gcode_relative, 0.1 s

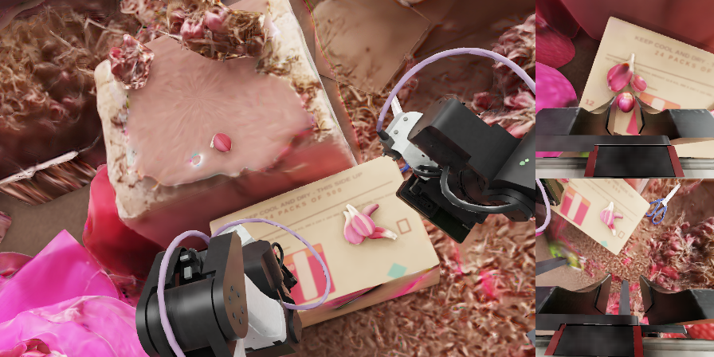R 220 -146 381, 47 18 -86, 38 -93 1, 57. L 354 162 186, 74 10 -66, 12 -99 -1, 35. Camera 2 3 1114, 49 6 -87, -46 -83 -31

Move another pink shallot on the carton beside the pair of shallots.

T1 G91 G1 X0.0 Y0.0 Z0.0 A0.0 B0.0 C0.0 S57.6
T2 G91 G1 X0.0 Y0.0 Z0.0 A0.0 B0.0 C0.0 S28.5
